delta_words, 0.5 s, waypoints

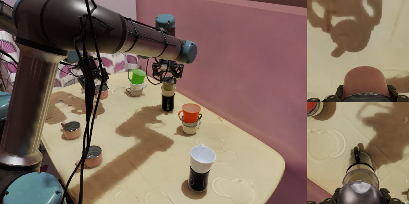R 69 493 1013, 8 95 29, -98 2 21, 62. L -253 538 995, 43 82 -39, 73 -5 69, 68. Camera 655, 0 52 86, 100 0 0

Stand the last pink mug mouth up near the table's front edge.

R left 2 down 22 tipaway 0 close 40 L left 190 down 50 near 20 tipnear 4 close 41
